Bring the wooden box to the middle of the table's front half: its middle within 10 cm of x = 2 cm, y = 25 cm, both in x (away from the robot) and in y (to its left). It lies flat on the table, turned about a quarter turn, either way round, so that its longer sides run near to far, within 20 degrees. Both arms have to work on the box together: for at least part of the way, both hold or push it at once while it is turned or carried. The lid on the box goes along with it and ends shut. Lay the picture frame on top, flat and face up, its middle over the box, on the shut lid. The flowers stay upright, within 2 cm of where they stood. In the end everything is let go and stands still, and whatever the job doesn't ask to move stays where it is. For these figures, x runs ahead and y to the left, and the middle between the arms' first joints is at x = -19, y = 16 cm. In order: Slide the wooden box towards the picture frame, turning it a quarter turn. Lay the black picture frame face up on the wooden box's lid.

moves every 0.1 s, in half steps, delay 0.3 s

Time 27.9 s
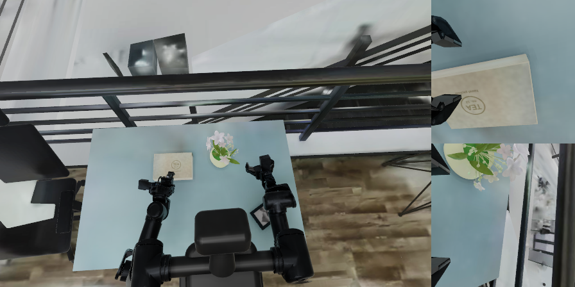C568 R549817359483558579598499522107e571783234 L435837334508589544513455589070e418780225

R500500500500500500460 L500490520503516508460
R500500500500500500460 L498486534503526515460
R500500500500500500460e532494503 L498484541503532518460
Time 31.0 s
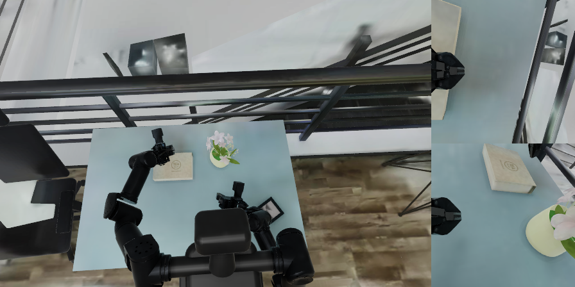C568 R496836314451572548583555502000e566780219 L431832379507588546597482519000e407757281

R456506480492500506500 L500512517502508506500
R442506478490502507500 L499534516501512504500
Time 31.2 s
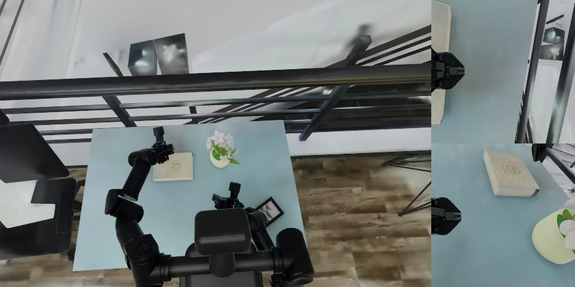C568 R490836312449572547582558499000e565781220 L431833382508589546598486511000e409755284

R424506471490500510500e490506520 L501540519499512506500
R453504480492500506500e516506528 L501522514499506506500
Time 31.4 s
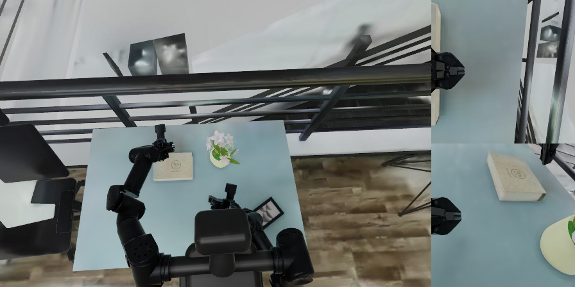C568 R485837310448572546581559499000e563781220 L431833385507588547599488506000e412753287

R459510481492498503500 L504522502
R446512480492500506500 L502532493
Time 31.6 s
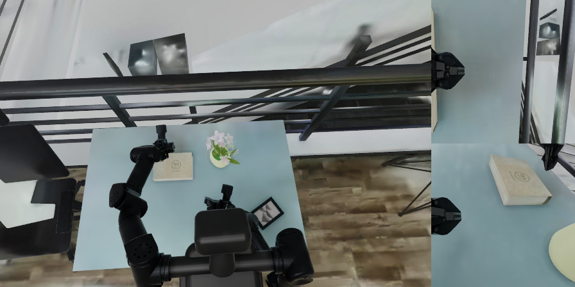C568 R479837308446571544579562497000e561781221 L431837386508588546599489503000e414752289

R427510475489500508500 L503544483
R455506483492502506500e500506527 L503530488
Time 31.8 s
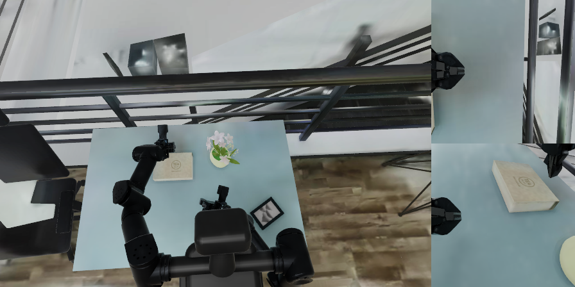C568 R474838307444571543578563496000e561782223 L431839388508588546600491501000e417752291

R456510490494502505500e504508539 L505514474494502499500
R448526491494498502500 L509504458490502497500
